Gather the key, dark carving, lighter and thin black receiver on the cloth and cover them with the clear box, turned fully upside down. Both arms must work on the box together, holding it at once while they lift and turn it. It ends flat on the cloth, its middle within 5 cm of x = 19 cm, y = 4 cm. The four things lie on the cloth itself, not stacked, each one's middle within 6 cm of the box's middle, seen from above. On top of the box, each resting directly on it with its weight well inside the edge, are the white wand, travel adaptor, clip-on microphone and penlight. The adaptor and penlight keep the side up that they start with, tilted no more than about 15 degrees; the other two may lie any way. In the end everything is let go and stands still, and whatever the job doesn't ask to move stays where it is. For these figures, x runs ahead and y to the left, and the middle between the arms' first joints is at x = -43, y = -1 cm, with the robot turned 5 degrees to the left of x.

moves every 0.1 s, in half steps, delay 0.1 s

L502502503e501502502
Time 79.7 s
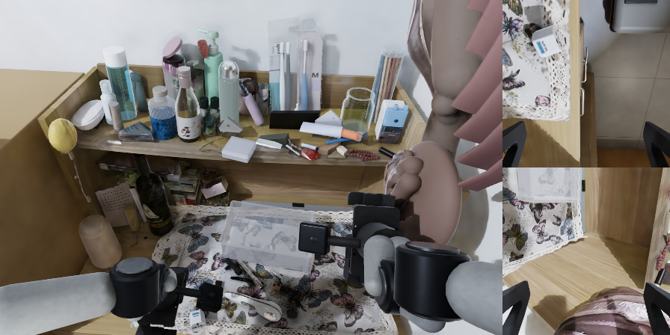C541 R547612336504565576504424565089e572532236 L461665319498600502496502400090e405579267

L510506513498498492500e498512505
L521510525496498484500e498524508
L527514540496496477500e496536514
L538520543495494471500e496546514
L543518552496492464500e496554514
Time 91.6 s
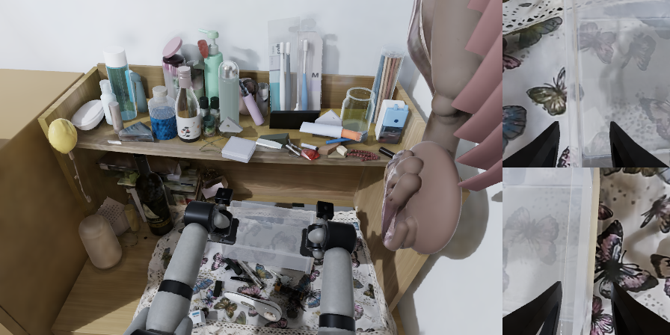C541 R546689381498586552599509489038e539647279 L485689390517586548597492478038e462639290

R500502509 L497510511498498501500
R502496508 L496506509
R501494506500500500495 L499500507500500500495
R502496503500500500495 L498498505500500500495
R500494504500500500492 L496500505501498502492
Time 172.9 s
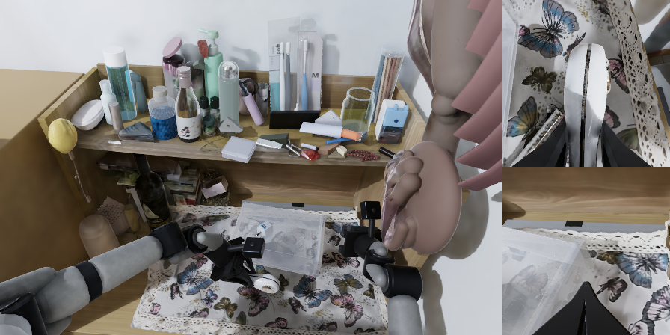C541 R565671384477545586597518516000e564655259 L505676351566574488483499401025e422608289

L496444555502464499490
L497452552502464499490
L497466548500464500490
L498470545500464500490
L502474545502466499490
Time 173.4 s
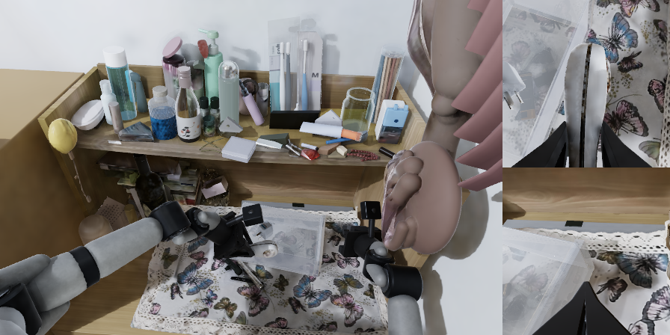C541 R565671384477545586597518516000e564655259 L503667365565575511518499402025e422605290

L506476543503466496490
L505482541501466497490e513524507
L505486538499466498490
L508494535498466497490
L507494537498466497490
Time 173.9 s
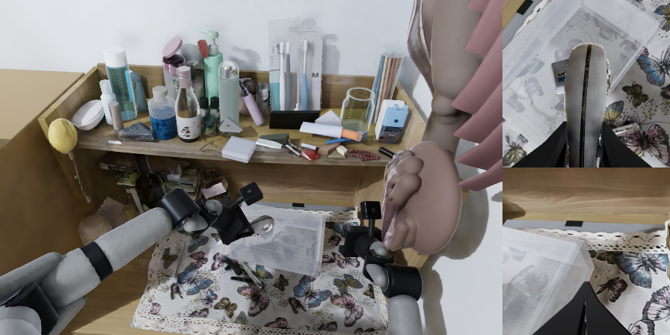C541 R565671384477545586597518516000e564655259 L503663376558574533548501412025e427609292

L502494545499464498490
L500496546499464498490
L507504549499464498490
L508512555499464498490
L514524557498472497490
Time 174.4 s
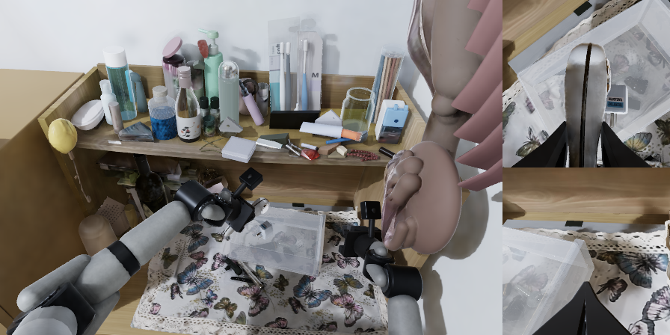C541 R565671384477545586597518516000e564655259 L502663388545574550573502431025e435615296

L514528554498482497490
L511524551501486497490
L511508540503490496490
L513504527505496497490
L513510518
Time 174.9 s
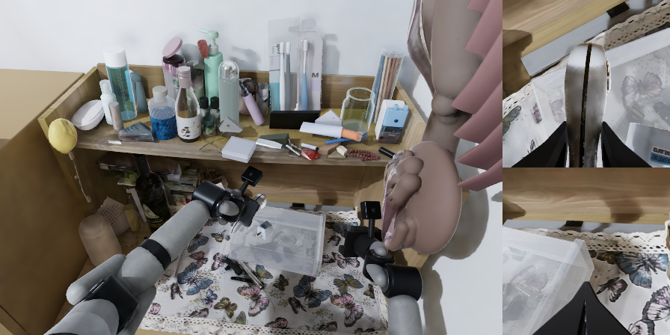C541 R565671384477545586597518516000e564655259 L504671399538575555582500443025e448618300

L504518511
L503516510499498498490
L507510508
L507504508
L507504508
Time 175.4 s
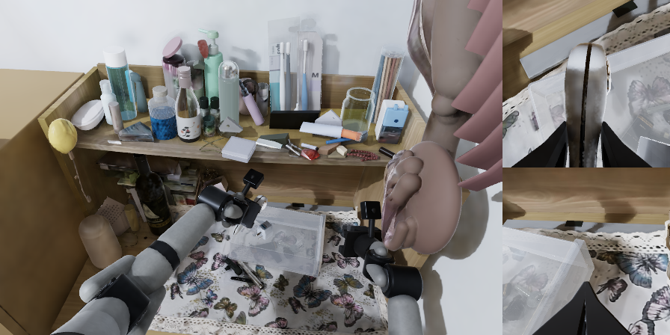C541 R565671384477545586597518516000e564655259 L504676401536575555583501445025e452618301

L504506507
L503506505
L505504504
L503502505503500496517
L503498505501500497517
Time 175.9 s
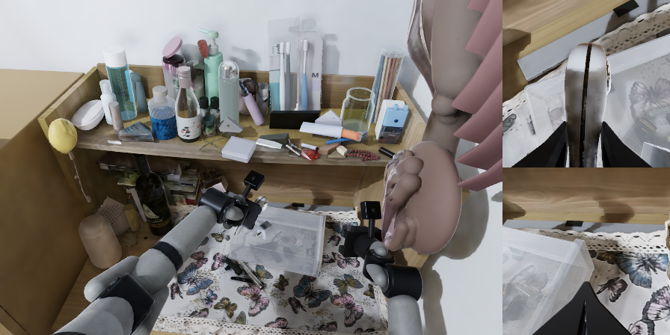C541 R565671384477545586597518516000e564655259 L504678401536575556583501445026e453618301

L502496503501502497513
hold
hold
hold
hold
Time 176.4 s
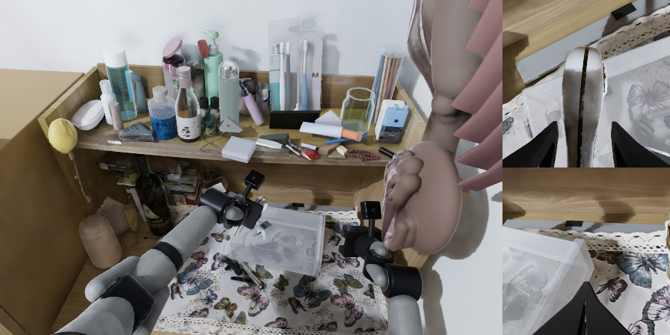C541 R565671384477545586597518516000e564655259 L505678402538574556583500444041e453618301

hold
hold
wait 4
R473494488500500500531 L497482499
R447492475498500501531 L498466497
R430492470498498501523 L497458495
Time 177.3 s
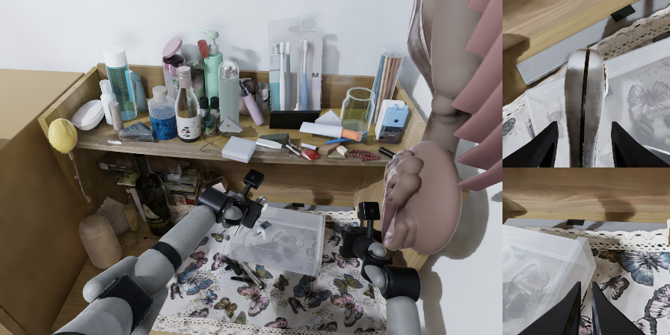C541 R562671383477546586597518516017e563656258 L504676402538574556583500444041e451619300

R435496470499498498505 L479460482503496496500
R437500469498496497500 L459464468502494492500
R438502471496494497500 L443480463501492490500
R440506472494490494500 L431506459500490491500
R439510473495488491500 L434510452502492487500
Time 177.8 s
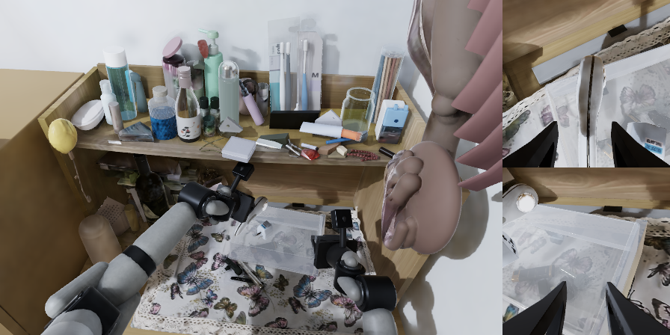C541 R543671375473549583596516522030e559659252 L496665395542568560584495446041e438622294

R440514472495486491500 L440508454503492485500
R447520470491484489500 L436514456504490486500
R448522472490484487500 L436516456504490486500e450538432
R450518476493484488500 L440520454501492486500e455536431
R457514481493482488500e526488513 L443526452501494486500
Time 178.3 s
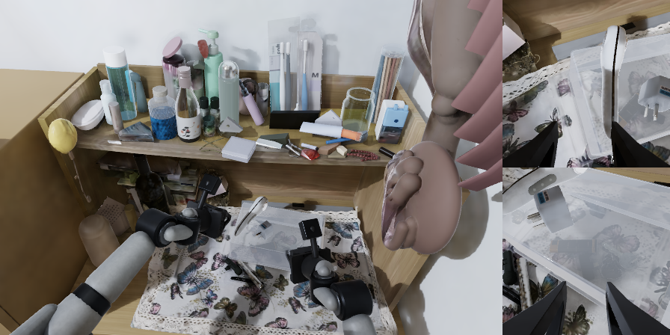C541 R528676368466556575593511534030e561658251 L482665386546559566587487452041e424629280

R462518482492482486500e529484518 L448530449503494485500
R463520484492482486500 L447528454503494485500
R462526482490480487500 L471524468500498491500
R468526484490480487500 L492512486
R475520489493484488500 L508496498
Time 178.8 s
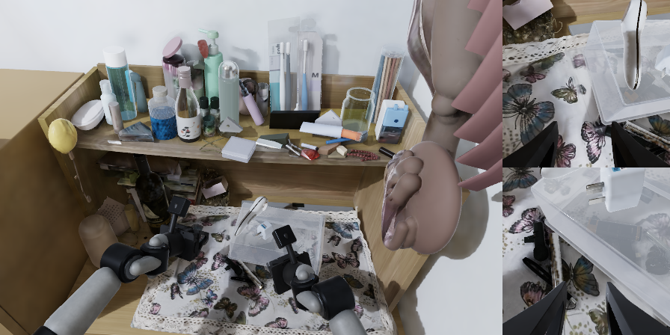C541 R515683362459566563586504551030e566655255 L470672377548554569587479455041e415633266

R486508496496490493500 L508492502
R488508495497492495500 L507494501
R487512493496492493500 L506496499
R483514491496490493500 L504498500
R491508496496492493500 Le508510498
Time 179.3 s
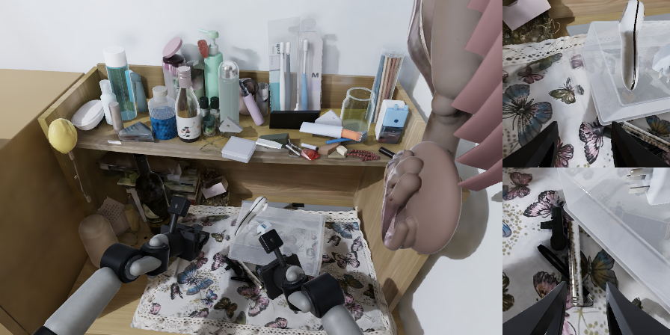C541 R510686360458570557582502558030e567653259 L471671377549553569587479455041e416633266

R495506498497494495500 Le508512498
R493504499498494497500
R492506498498494497500 L500508496
R494506497498496497500 L498506497
R495504498498496497500
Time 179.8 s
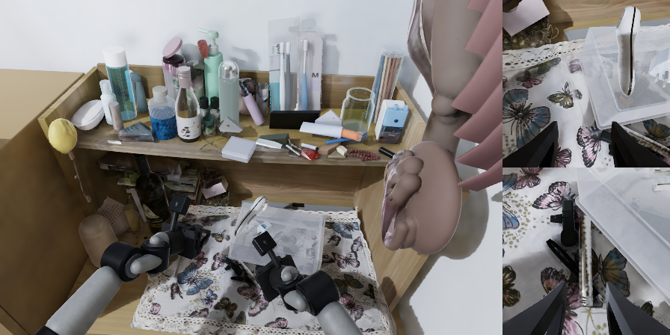C541 R508687359457572554579501562030e568651261 L471670378549552570587479455041e416634266

R497504499
hold
L501496502
hold
hold
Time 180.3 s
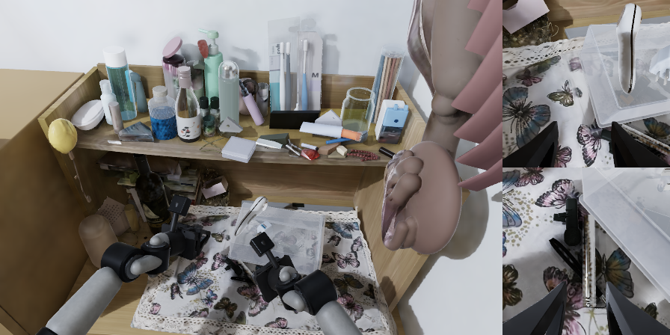C541 R508687359457573553578501562030e568651261 L472670377549552570587479455041e416634266

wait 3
R497522506
R492538511
R492538509
R485524511
R489520509
R491518505
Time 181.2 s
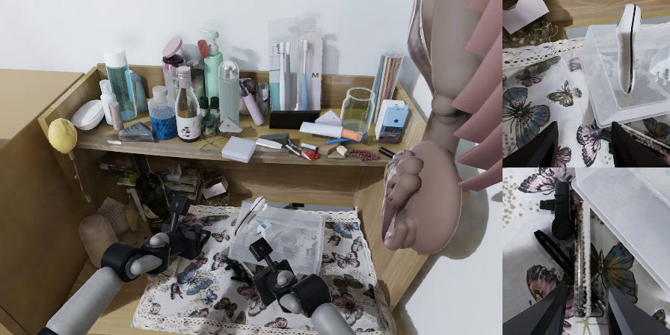C541 R508696360458574552578500562030e567651262 L472670377549552570587479455041e416634266

R491510508
R492510507
R491510505
R491508505
R490510506
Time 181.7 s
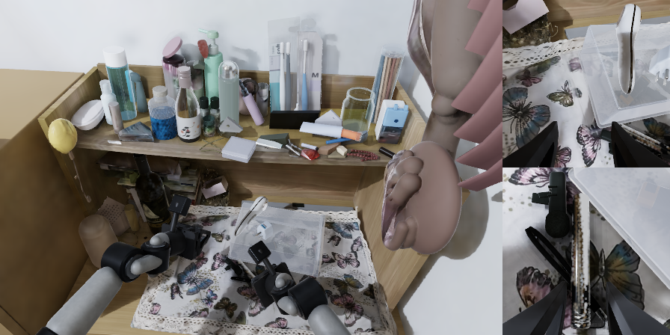C541 R507700362458574552578500562030e565651263 L472670377549552570587479455041e416634266

R492506502
R500500500
R500500500
hold
hold
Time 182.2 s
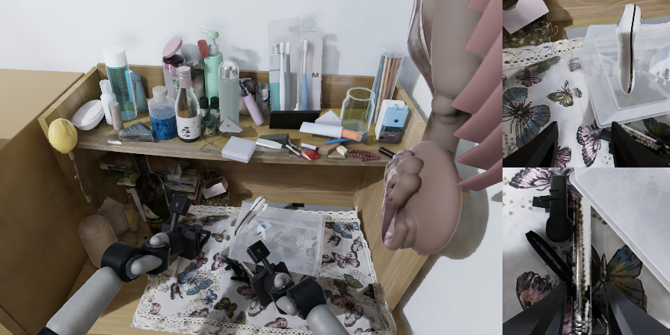C541 R506700362458574553578500562030e565651263 L472670377549552570587479455041e416634266

R496496500
R491496500
R494496501502502499470
R496498500502502499470
R497500499500500500484
R502502499500500500486
R502502499500502500487
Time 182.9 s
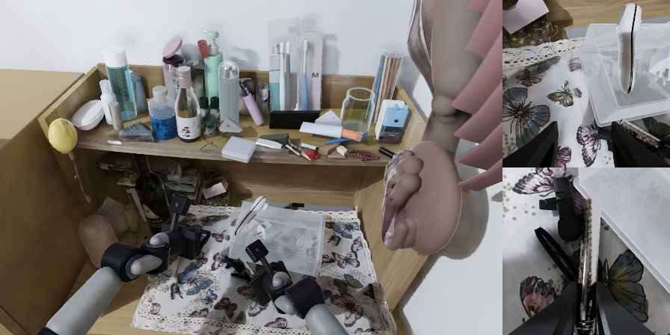C541 R506700362458573553578500562015e564651263 L472670377549552570587479455041e416634266

R500500500500502500487
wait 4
R501476497
R504452495
R509416495
R521402493
R522388506504504500490
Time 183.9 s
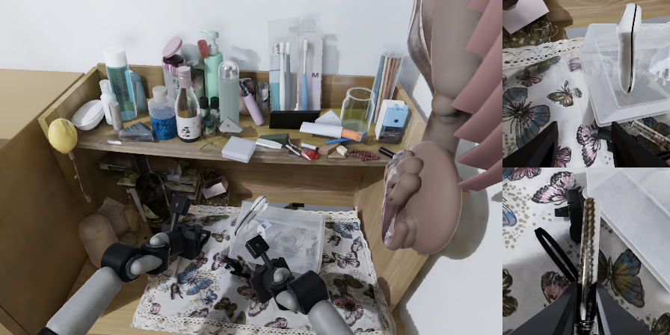C541 R507687359458574552579501562014e565651264 L472670377549552570587479455041e416634266

R513384515504506500490
R520390539503516501490
R524394560504524503490
R527426568505528502490
R525460564504528503490
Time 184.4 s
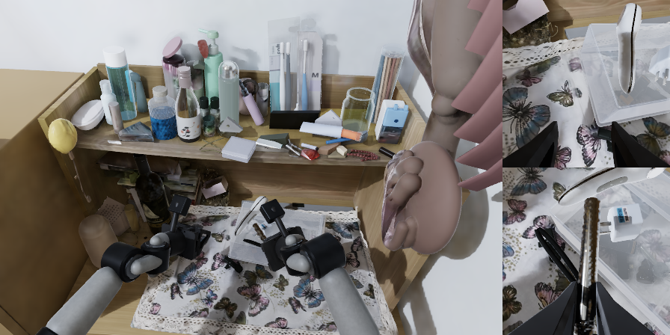C541 R514665367467574558587499550014e562648271 L472670377549552570587479455041e416634266

R526486550499524503490e468488529
R529492552500524500490e470486528
R529488564503526501490
R523486558504524503490
R516510544504516503490
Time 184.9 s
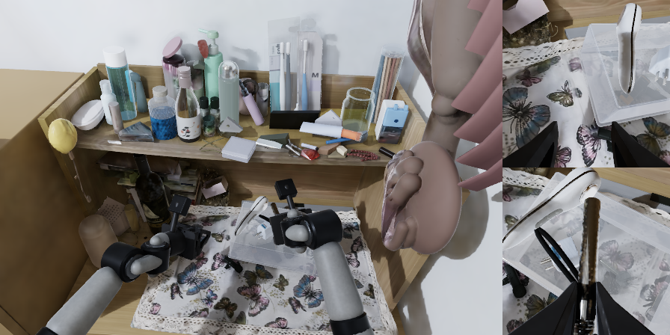C541 R522664381482575564596500528014e552646278 L472670377549552570587479455041e416634266

R513534539503514501490
R519548530502514499490
R509528520503508501490
R502524512e479506496
R502524512e479506496
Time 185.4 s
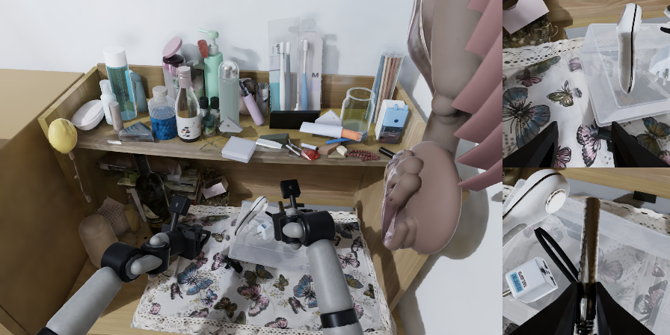C541 R526671388489574566598499518014e547645280 L472670377549552570587479455041e416634266

R495528507500502504490
R496524505
R499514507
R499510507
R498506505
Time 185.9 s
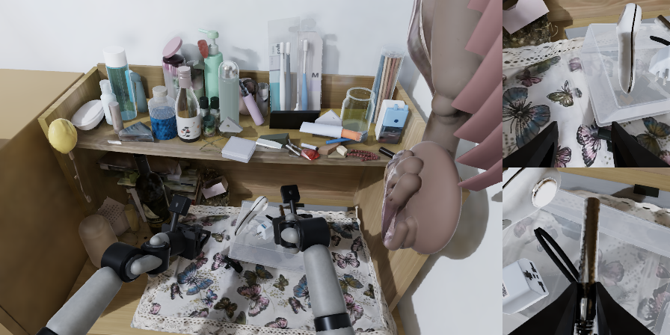C541 R526677389489574566599500516014e544647279 L472670377549552570587479455041e416634266

R498506505
R499508507
R498514505
R498510505
R497502504502500499514
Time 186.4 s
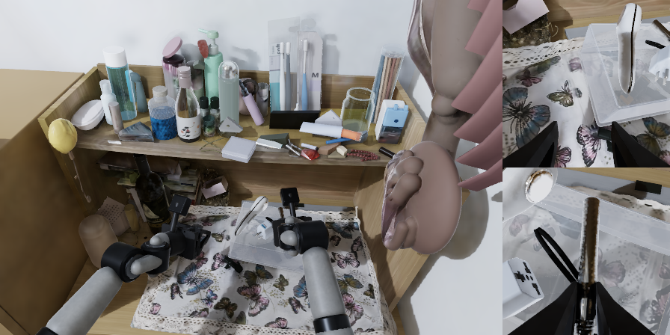C541 R526680389489574566599500516014e544647278 L472670377549552570587479455041e416634266

R498496505503500501512e490502499
R497496504503500501510
R497498502
R497494504
R498494505
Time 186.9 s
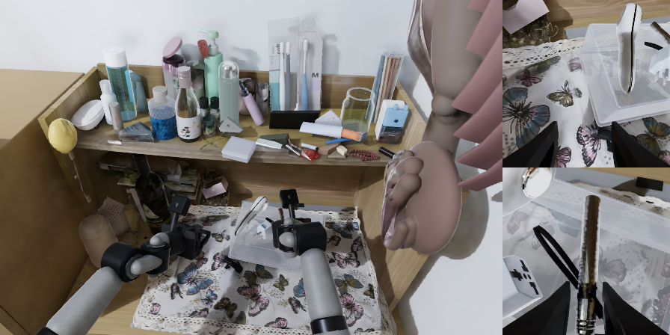C541 R526681389489574566599500516024e543647278 L472670377549552570587479455041e416634266

R499494503
hold
hold
hold
hold
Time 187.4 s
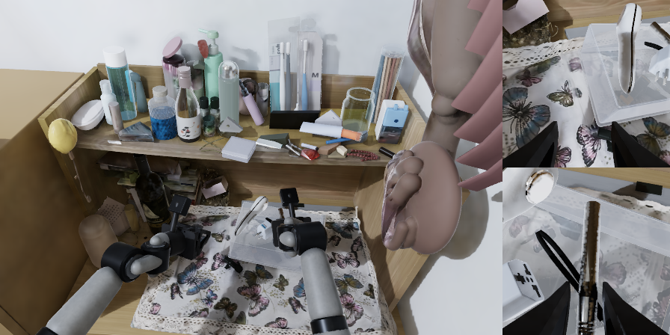C541 R526680390489573567599500516024e543647278 L472670377549552570587479455041e416634266

R501476497
R502454495
R527452491505500504500 L513502495496504509540
R554464490512500509500 L528504489493510516540
R562484488508502507500 L534498490496512514531
R564514483506502506500 L529502495498510513512
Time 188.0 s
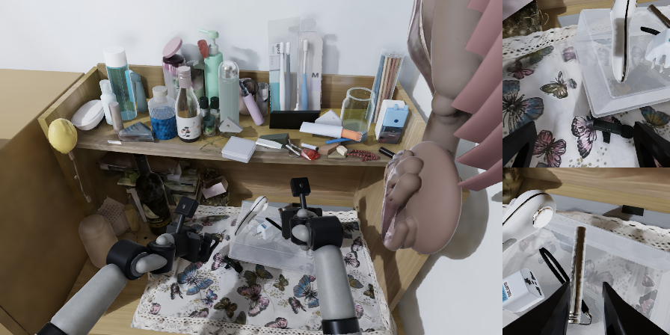C541 R532669389486568572599503516024e547648276 L475671375549558565586482452078e417633268

R557510486513500511500 L529520491494510517500
R572506489515502510500 L531524490493510516500
R572512485512502509500 L526528492495510516500
R564510487512500509500 L524534493494510517500
R562506488512502509500 L528538489492510514500
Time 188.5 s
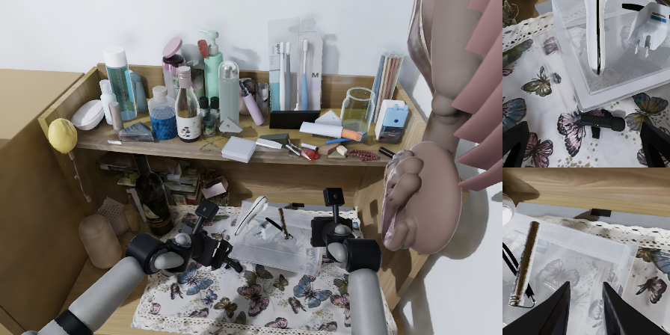C541 R550669387481557580598511515024e555653267 L483677373545568557582493443086e420632273

R538508490506500506500 L516520496498506508500e517508509
R528506493505500504500 L514520497497506506500e515510506
R526502497507498505500 L515524494495506507500
R535504492507500505500 L516528491495504507500
R527508491 L514522492497504506500
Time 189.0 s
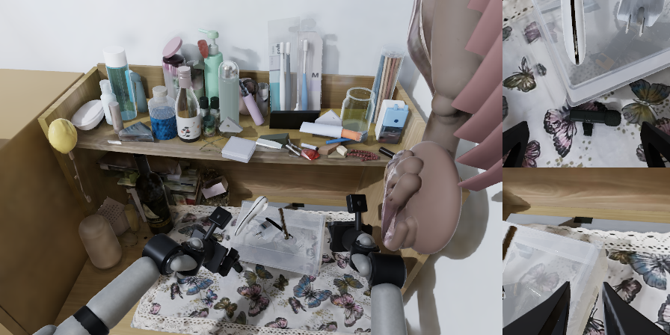C541 R560670385479550584598515516024e558655263 L487683371543573553580497439086e423633276

R518506495504500503500 L508516498498504505500
R514502497 L505514497
R513506495502500503500 L507514496497502504500
R513506495 L509514495
R514506497501500502500 L507514496497504504500
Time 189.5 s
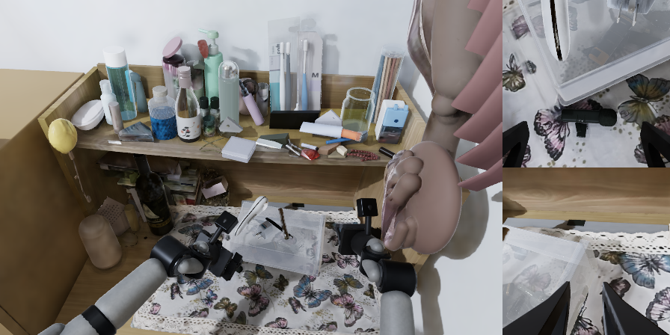C541 R563670385478547585597517516024e559656261 L488685371542575552579499438086e425633277

R511506496502500503500 L505514497
R511506496 L505512497
R504510495 L504508495
R501508497 L503506496
R501508497 L503506496
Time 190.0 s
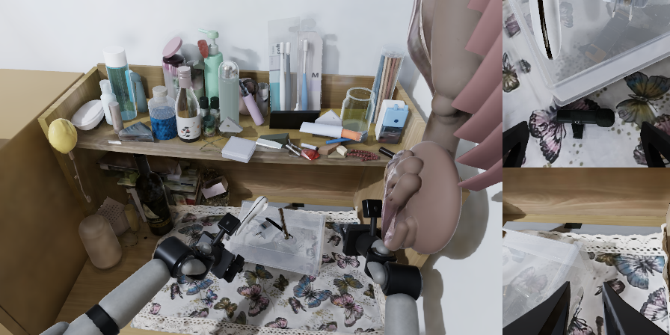C541 R565669384477545586597518516024e560656260 L489687371541575551578500437086e426633278

R501508497 L503504496
R501508497 L501504497
R502508499 L501504497
R500504500
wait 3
L503522505498502501500
L506538510
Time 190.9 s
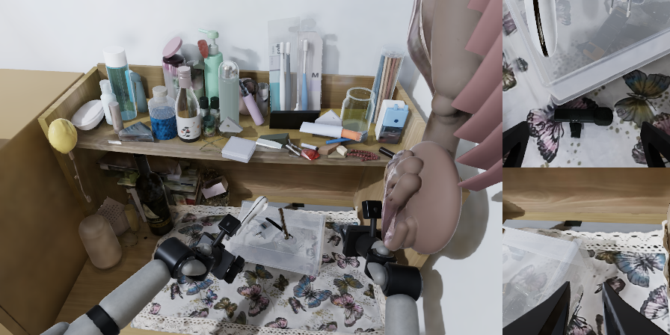C541 R566670384477545586597518516024e560656260 L489689371541576550577500436086e427633278

L509536511
L511514508
L510512506
L508514507
L507518505
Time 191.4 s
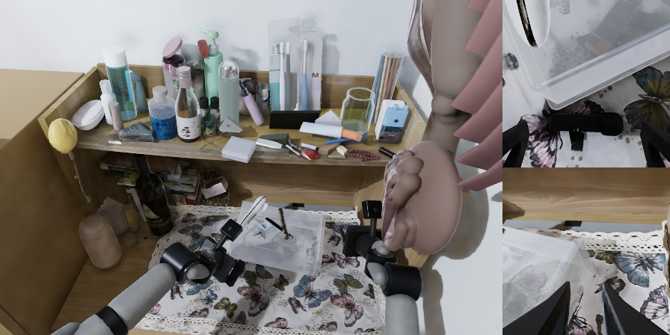C541 R566670384477545586597518516024e560656260 L490696372541577549577500436086e430634280

L507512505
L507510505
L506508503
L506510503
L506510503
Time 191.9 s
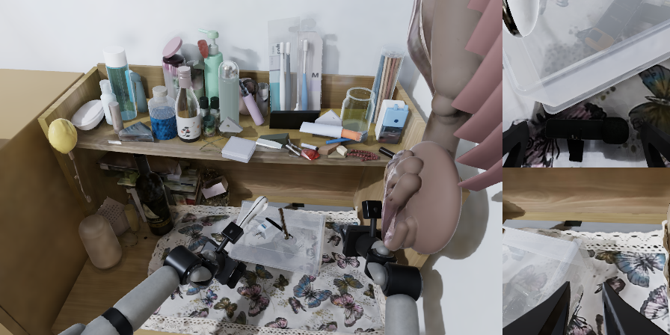C541 R566670384477545586597518516024e560656260 L491699373541577550577500436086e431635280

L506508503
L505502502502502499464
L505498502502502499464
L503498501500502500478
L503498501500500500488
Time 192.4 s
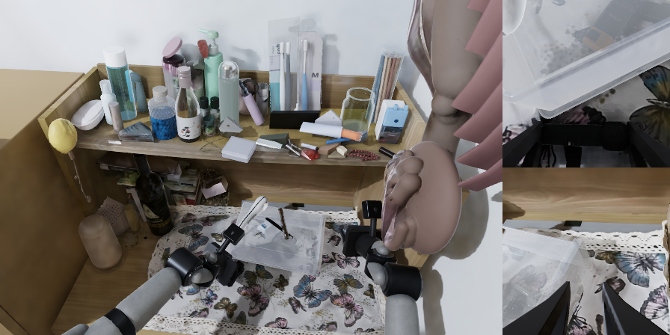C541 R566670384477545586597518516025e560656260 L492701374542576549576500436063e432636280

L501498502500500500488
L500500500500500500488
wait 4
L499476498
L499454498
L498428485
L493420472503502501490
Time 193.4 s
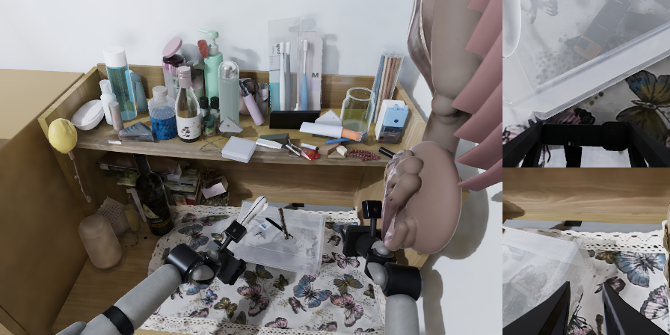C541 R565670384477545586597518516025e560656260 L493693371543576548576499435063e430634280

L519426457503508501490
L543440446499510503490
L563454460498512501490
L567464476499514498490
L559466490500510500490
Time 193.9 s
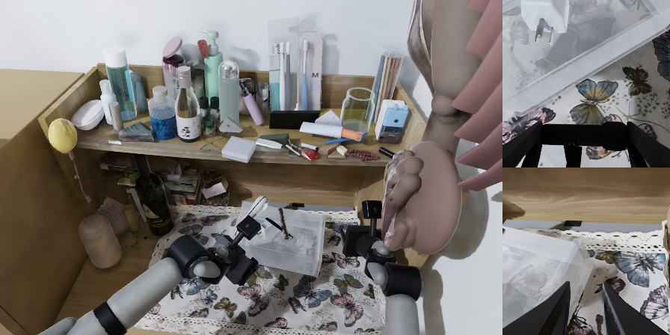C541 R565670384477545586597518516025e560656260 L502679362546576545570500429063e427632280

L563470506502510499490
L571476515501512497490
L567482522500512500490
L564482533500512500490e555490540
L565484539500510500490e559486540
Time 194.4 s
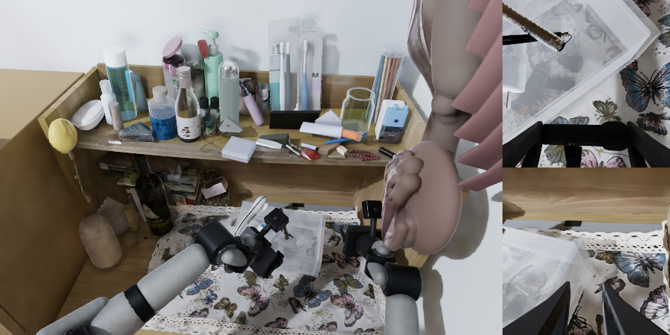C541 R565670384477545586597518516025e560656260 L520674366551576540562500422063e438629289

L561488539500508500490
L561488544502510499490
L557488553501510497490
L553490553502508499490
L554488555503508498490
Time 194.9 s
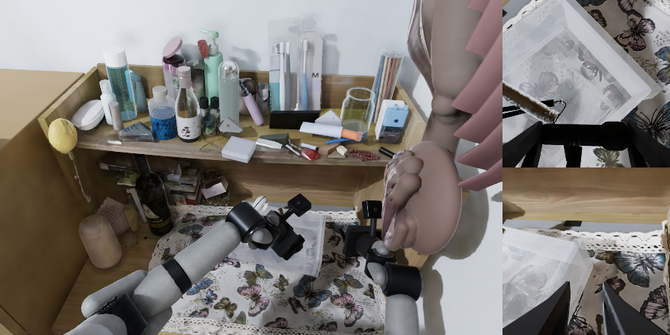C541 R565670384477545586597518516025e560656260 L531674377552577537558500418063e452624297

L554490547501508497490
L544490542501506497490
L536488535
L524500523502504499490
L516514512
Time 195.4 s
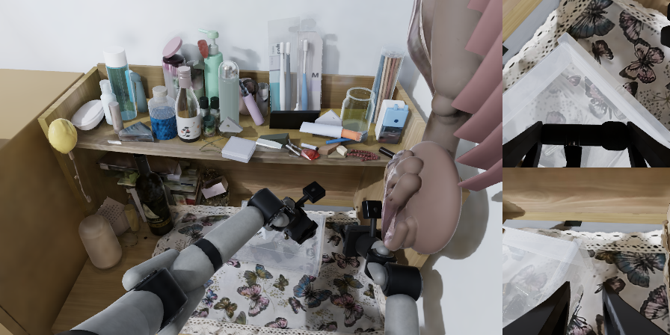C541 R565670384477545586597518516025e560656260 L541674387554577535553501415063e466616303

L509516508
L507512508
L508510507
L509506504
L505506502
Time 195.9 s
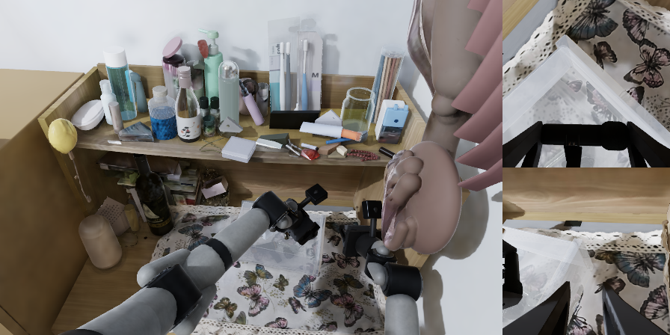C541 R565670384477545586597518516025e560656260 L543678389554577534553501415063e471614303

L504506503
L502510503
L502510503
L503504501501500497517
L503500501501500497517
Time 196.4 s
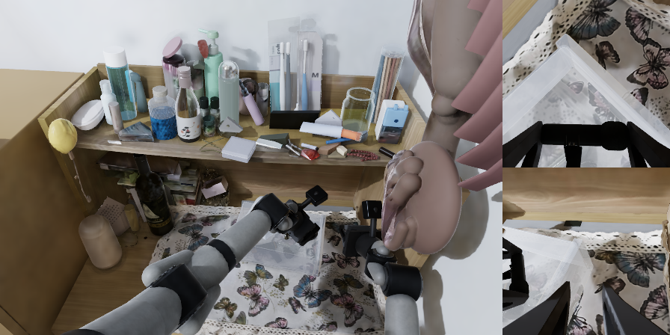C541 R565670384477545586597518516025e560656260 L543680389554577535553502415064e473614304

L503498501499500498513
hold
hold
hold
hold
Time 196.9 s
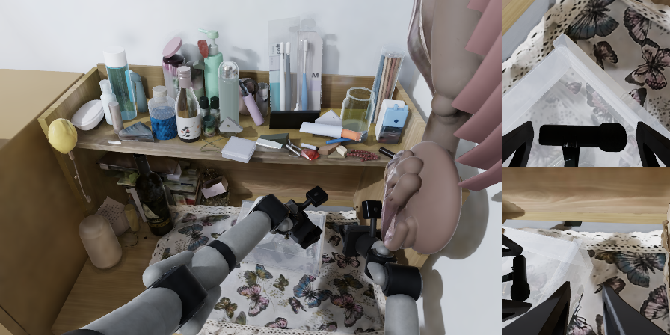C541 R565670384477545586597518516025e560656260 L543680389554577534553501415078e473614303

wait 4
L499480498
L496460497
L492438491506500494500
L486430483510500490500
L479452471511498482500
